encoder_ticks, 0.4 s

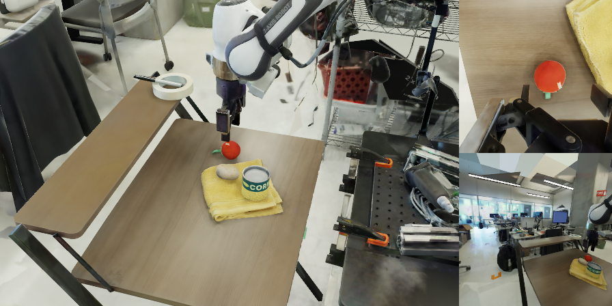R joints -11 49 1 -93 -2 143 -9, 671 -119 87, 0 1 -100, 0 100 1, 77. Camera 326 907 812, 26 -76 -59, -95 -32 0
1919,2608,2059,991,2026,3673,1948,77

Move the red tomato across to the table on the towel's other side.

1915,2671,2058,1039,2025,3690,1944,77
